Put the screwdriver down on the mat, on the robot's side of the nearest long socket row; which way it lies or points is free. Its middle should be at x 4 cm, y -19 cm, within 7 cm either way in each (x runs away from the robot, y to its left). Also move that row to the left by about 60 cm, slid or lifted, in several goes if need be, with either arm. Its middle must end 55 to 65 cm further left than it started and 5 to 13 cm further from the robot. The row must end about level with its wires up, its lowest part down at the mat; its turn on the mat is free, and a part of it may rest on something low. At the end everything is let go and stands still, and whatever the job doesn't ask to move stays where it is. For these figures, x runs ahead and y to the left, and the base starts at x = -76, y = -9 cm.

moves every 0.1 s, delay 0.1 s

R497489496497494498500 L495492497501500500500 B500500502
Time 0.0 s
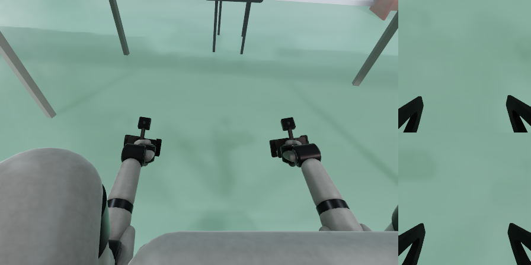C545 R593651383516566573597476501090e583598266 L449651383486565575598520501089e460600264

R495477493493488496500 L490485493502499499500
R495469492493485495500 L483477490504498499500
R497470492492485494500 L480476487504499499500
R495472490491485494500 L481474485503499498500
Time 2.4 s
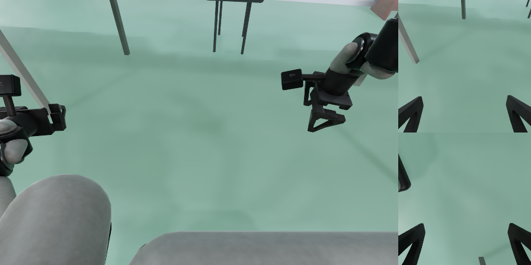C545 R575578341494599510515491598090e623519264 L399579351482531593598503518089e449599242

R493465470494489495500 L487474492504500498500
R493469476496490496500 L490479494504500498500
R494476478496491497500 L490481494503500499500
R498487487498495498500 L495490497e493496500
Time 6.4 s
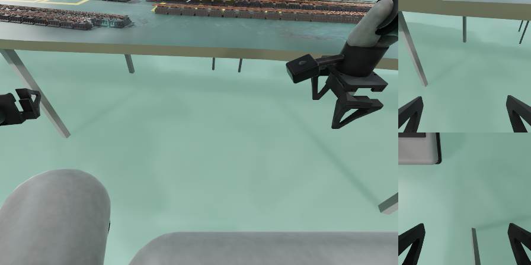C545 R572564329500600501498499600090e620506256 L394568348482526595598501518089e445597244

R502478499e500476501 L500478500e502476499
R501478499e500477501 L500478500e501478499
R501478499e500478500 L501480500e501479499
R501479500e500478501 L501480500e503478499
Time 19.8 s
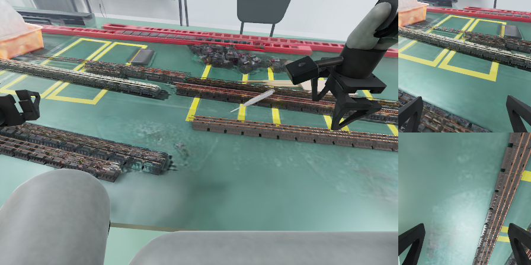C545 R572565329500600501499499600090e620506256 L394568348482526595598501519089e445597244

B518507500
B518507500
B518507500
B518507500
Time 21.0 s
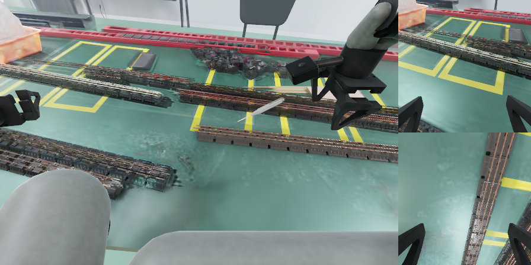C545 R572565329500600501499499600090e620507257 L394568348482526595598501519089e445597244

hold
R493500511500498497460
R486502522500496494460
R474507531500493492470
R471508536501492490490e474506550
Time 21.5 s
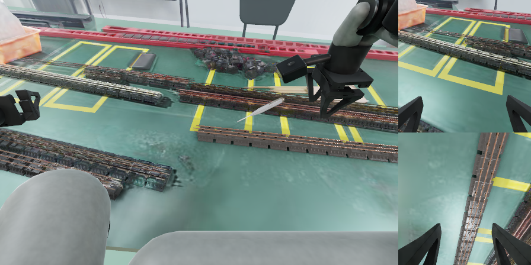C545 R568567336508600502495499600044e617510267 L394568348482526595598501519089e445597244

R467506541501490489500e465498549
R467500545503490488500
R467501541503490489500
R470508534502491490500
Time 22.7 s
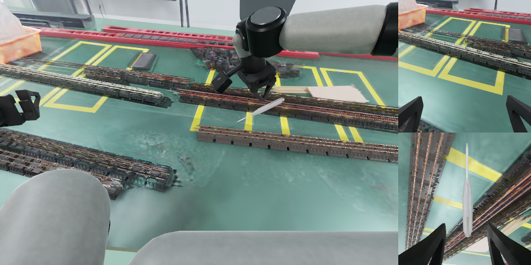C545 R547578364535593510473500596044e589513296 L394568348482526595598501519089e445597244

R500498502
R501498501
hold
R499498501
R500498501
hold
R511507503500499499500
R520515506
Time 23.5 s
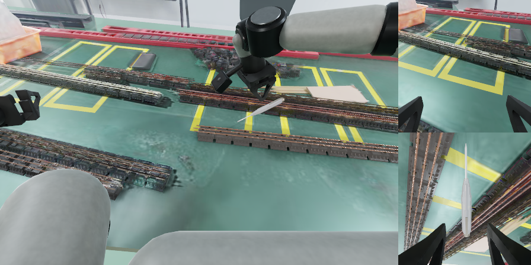C545 R549579366535593512471499596044e590513296 L394568348482526595598501519089e445597244

R519513505
R515518501e499495498
R509517501e495492499
R507513502
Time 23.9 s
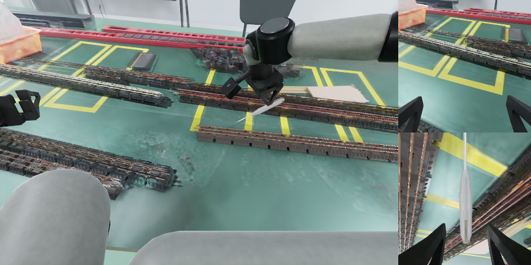C545 R556587366537593509473501596044e591513295 L394568348482526595598501519089e445597244

R502507504
R501506501
R501507500
R502508500e496495500
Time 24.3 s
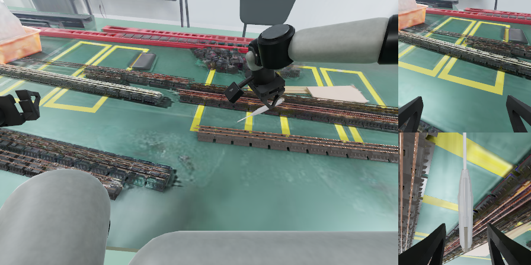C545 R557588368536593511472499596044e590513295 L394568348482526595598501519089e445597244

R502509500e495495500
R502507500
R499504502
R501506501
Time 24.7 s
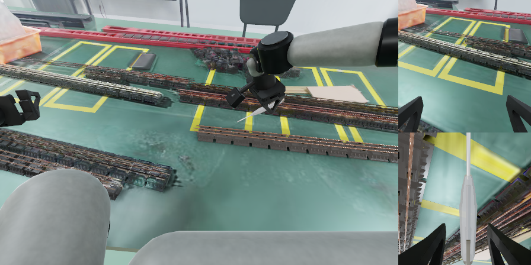C545 R558592368537592511472500596044e589513295 L394568348482526595598501519089e445597244

R500504500
R499503499
R499502499
hold
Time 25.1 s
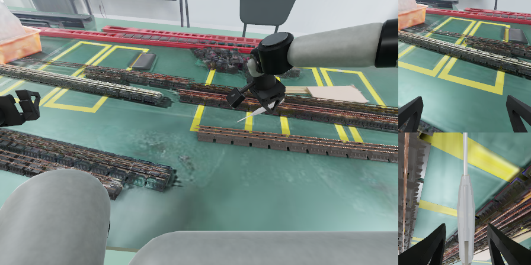C545 R558592368536593511472500596044e589513295 L394568348482526595598501519089e445597244

Re498496500
Re498495499
hold
R500496501
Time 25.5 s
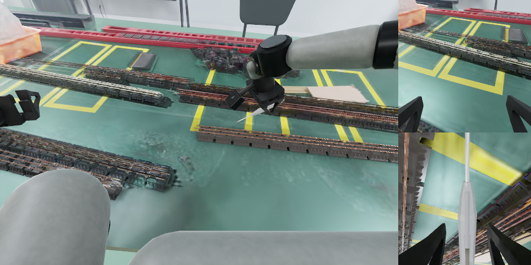C545 R558594368536593511472500596044e589513296 L394568348482526595598501519089e445597244

R500497500
hold
hold
hold
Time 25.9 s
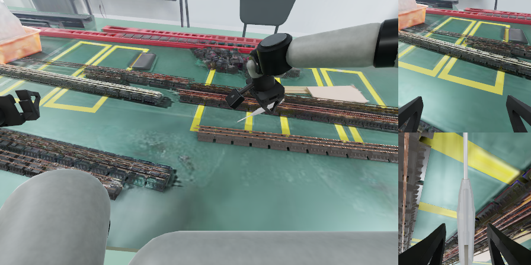C545 R558593368536593511472500596044e589513295 L394568348482526595598501519089e445597244

hold
R500500500500499500460
R501500500500499500460
R501499500500500500471
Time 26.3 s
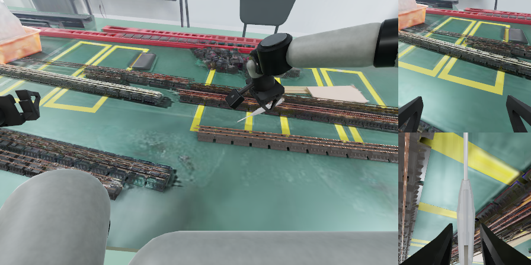C545 R558593368536593511471500596016e589513295 L394568348482526595598501519089e445597244

R501499500500500500485
R500499500500500500485
R500499500500500500485
R501489500
R501478500
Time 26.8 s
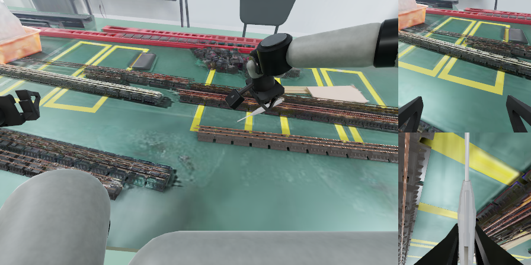C545 R558592368536593511471500596016e589511294 L394568348482526595598501519089e445597244

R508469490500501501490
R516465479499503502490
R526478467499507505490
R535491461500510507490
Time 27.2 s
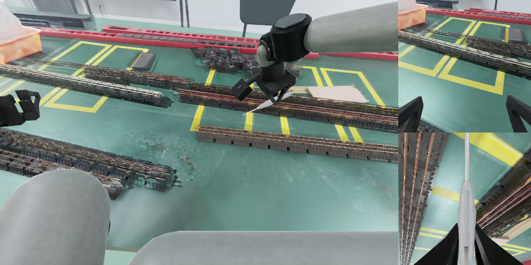C545 R564581359532594509476498597016e597505285 L394568348482526595598501519089e445597244

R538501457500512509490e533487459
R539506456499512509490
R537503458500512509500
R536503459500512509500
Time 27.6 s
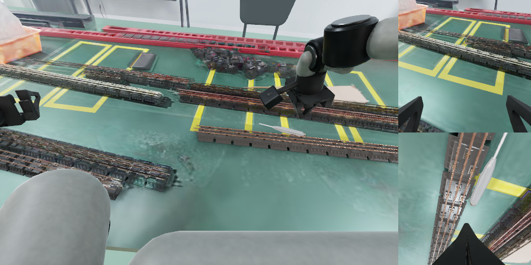C545 R577584343521598504489498599000e607501271 L394568348482526595598501519089e445597244

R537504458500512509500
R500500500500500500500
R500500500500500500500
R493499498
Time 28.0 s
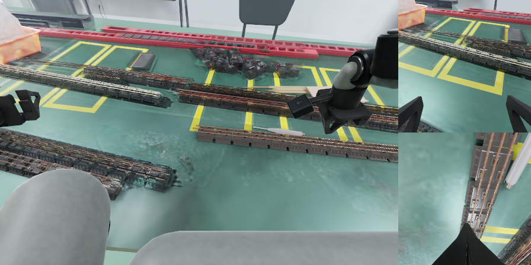C545 R582584338516599504496496600000e612500261 L394568348482526595598501519089e445597244

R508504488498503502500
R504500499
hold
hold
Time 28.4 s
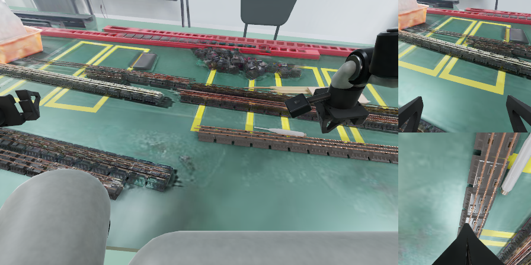C545 R584585335514599502499498600004e612501264 L394568348482526595598501519089e445597244

hold
R493503510500503502531
R485506520500506504531
R478511531501508505523
R472515535500509506500
R475519532499509506500
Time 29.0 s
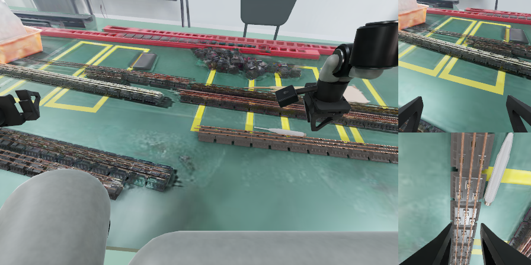C545 R577588346508600502510497599030e610505272 L394568348482526595598501519089e445597244

R478520527499508506500
R484521518499507505500
R489519513500506503500
R494512505500503502500
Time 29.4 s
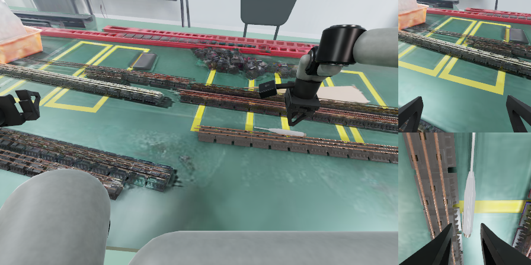C545 R570596355501600501520499598030e606512282 L394568348482526595598501519089e445597244

R498504501
hold
R500498501
R499498501
R499498501
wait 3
R500506503
R500513504
